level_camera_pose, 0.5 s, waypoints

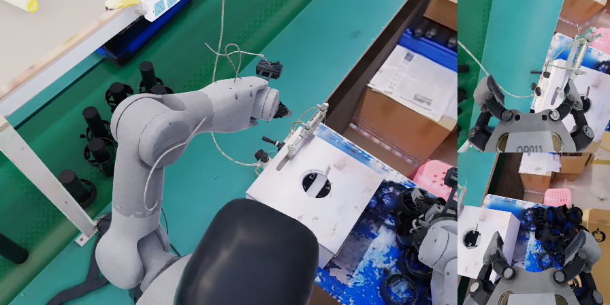R 520 868 380, 39 58 72, 87 2 -49, 126. L 118 905 697, 24 81 54, 94 -5 -34, 126. Camera 1164, 0 86 51, 100 0 0
R630717345539558572587502451126 L530726424524581554594495466126

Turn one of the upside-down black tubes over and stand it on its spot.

L499722437487565575599501516126
